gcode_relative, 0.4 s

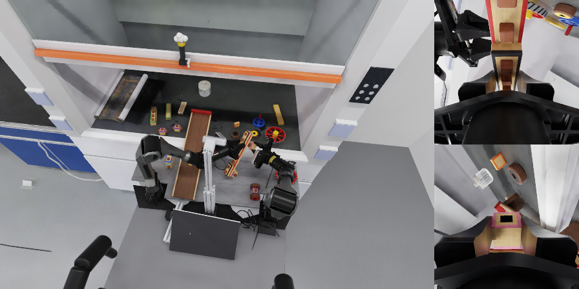R 257 -176 112, 69 65 -32, -59 26 -77, 31. L 232 -101 152, 62 -78 -4, 73 60 -33, 31. Camera -461 -101 1108, 57 10 -82, 17 -98 1

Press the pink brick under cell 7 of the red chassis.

T1 G91 G1 X-1.5 Y3.8 Z2.7 A-0.1 B0.2 C-0.1 S15.3
T2 G91 G1 X-0.3 Y-0.1 Z-0.1 A0.0 B0.0 C0.0 S15.5
